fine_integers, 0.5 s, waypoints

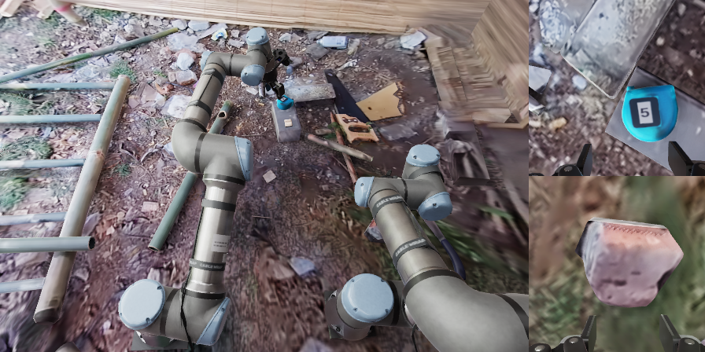R 255 -481 128, -14 -13 -98, 84 -54 -5, 58. L 871 -93 154, 17 -24 -96, -78 -62 2, 69. Camera -196 -3 1070, 57 -3 -82, -3 -100 1
25525,-48105,12784,27039,14753,-2870,5808,87073,-9307,15394,26777,-12905,3864,6915

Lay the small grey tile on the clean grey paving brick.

25517,-48102,12776,27039,14751,-2872,5760,78925,12298,11562,27928,-8822,1355,6960
